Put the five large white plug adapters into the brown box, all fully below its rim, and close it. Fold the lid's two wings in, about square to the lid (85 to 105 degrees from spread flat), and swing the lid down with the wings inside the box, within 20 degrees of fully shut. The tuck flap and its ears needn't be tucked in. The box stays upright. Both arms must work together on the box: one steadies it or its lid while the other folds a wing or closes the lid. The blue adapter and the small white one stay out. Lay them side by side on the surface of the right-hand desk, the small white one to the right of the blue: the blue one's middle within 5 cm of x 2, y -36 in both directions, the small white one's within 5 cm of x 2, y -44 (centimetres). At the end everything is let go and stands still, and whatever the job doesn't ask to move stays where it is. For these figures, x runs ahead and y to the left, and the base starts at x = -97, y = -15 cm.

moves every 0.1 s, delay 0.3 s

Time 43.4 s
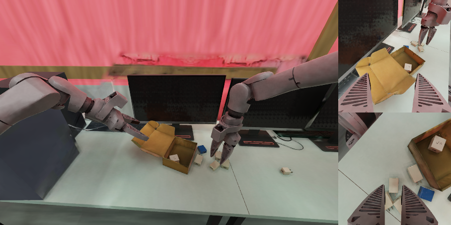C533 R561636359487599493442498582045e610512301 L472602372564571531545499411119e384546271 E500533

hold
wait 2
R500506500
R499512500
R499516500499501500500
R499516499
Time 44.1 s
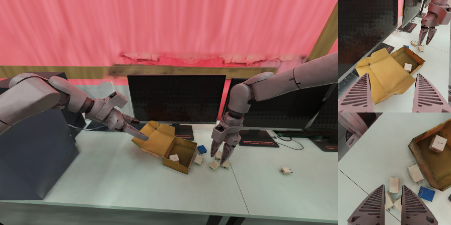C533 R561636360487599494442498581045e610513301 L472602372564571531545499411119e384546271 E500533

R498516499
R497515499
R498514500
R498511500
R498508500
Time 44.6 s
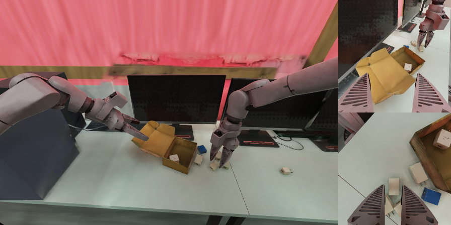C533 R561644359487599493443499582045e609517302 L472602372564571531545499411119e384546271 E500533

R497507500
R497504500500500500460
R497501500500500500460
R498499501500500500470
R498499501500500500470
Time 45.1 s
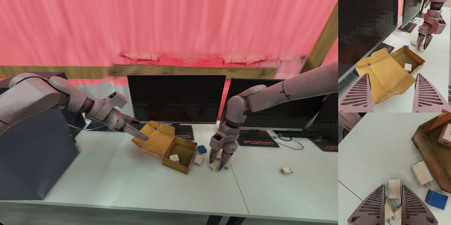C533 R561648359488599493443499582031e608519303 L472602372564571531545499411119e384546271 E500533

R498500501500500500470
R499494500
R500488500
R499483502
R499482502
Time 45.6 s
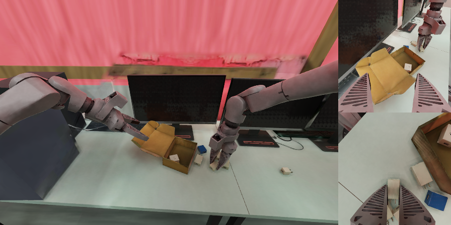C533 R561648359488599492442499582031e608519303 L472602372564571531545499411119e384546271 E500533

R499482502
R500483502
R500489502
R500494502
R499497501
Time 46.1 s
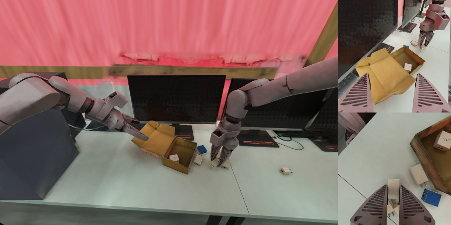C533 R561641359488599492442499582031e609516302 L472602372564571531545499411119e384546271 E500533

R499498501
R499498501
R500498501
hold
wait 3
R492496507501502500490e495498504
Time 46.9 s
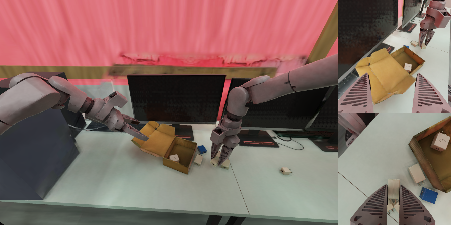C533 R561639359488599492442499582031e607514303 L472602372564571531545499411119e384546271 E500533

R472485523502508500490e482494512
R448474536504515499490e465490521
R431469534503519499490e453489525
R426472518500518499490e448490522
R435478503497515499490e452493517
R457489495497509499490e467496510
R483498496499503499490e486499504
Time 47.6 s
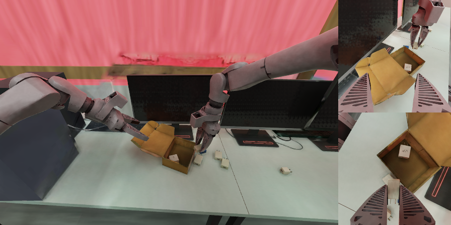C533 R534626373485599499467496594031e595511310 L472602372564571531545499411119e384546271 E500533

R497502498
R500502499
R500502500
hold
hold
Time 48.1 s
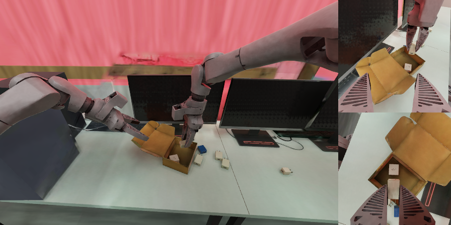C533 R523623371486599498474499597031e584509314 L473602372564571531545499411119e384546271 E500533

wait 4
R500506501
R500512503500501500490
R500515501
R500516499
R501516499
R502516499
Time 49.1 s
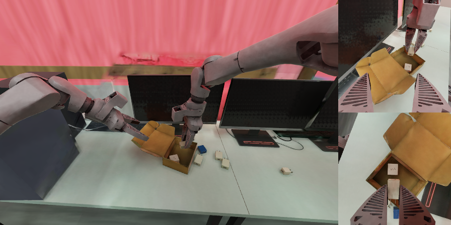C533 R523627372485599498475498597031e584511314 L473602372564571531545499411119e384546271 E500533

R502517498
R501517498
R501517498
R502516498
R502516498
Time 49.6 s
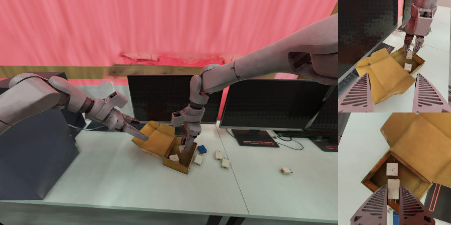C533 R522634372485599498476498597031e583516315 L473602372564571531545499411119e384546271 E500533

R501516499
R501517498
R502517498
R502517498
R501513498
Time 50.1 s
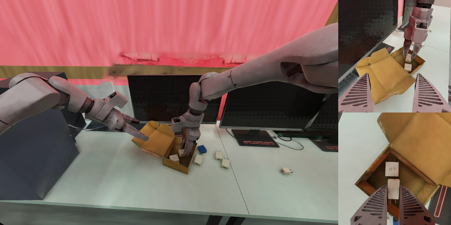C533 R522641373485599498476498597031e582520316 L473602372564571531545499411119e384546271 E500533

R501509498
R502507499
R502505499500500500514
R501503499500500500508
R502502498500499499507
